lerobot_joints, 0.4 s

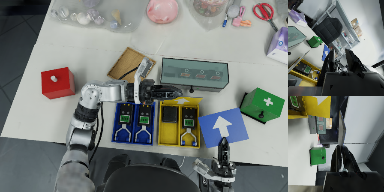R joints 27 -54 33 -26 -52 36 -58, 199 -210 115, 96 9 28, -29 13 95, 3. L joints -48 27 -4 3 -101 67 -12, 280 -42 240, 8 -99 11, -61 4 79, 26. Camera 94 17 692, 34 5 -94, 15 -99 0
{"right_j1.pos": 27.0, "right_j2.pos": -53.8, "right_j3.pos": 33.4, "right_j4.pos": -26.3, "right_j5.pos": -51.6, "right_j6.pos": 35.7, "right_j7.pos": -58.3, "right_grip.pos": 4, "left_j1.pos": -47.9, "left_j2.pos": 26.8, "left_j3.pos": -3.7, "left_j4.pos": 2.5, "left_j5.pos": -100.5, "left_j6.pos": 66.8, "left_j7.pos": -11.9, "left_grip.pos": 30}

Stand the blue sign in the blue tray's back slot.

{"right_j1.pos": 15.2, "right_j2.pos": -55.9, "right_j3.pos": 32.9, "right_j4.pos": -30.1, "right_j5.pos": -60.1, "right_j6.pos": 39.2, "right_j7.pos": -50.6, "right_grip.pos": 0, "left_j1.pos": -47.9, "left_j2.pos": 26.5, "left_j3.pos": -2.9, "left_j4.pos": 2.5, "left_j5.pos": -99.8, "left_j6.pos": 67.5, "left_j7.pos": -11.2, "left_grip.pos": 30}
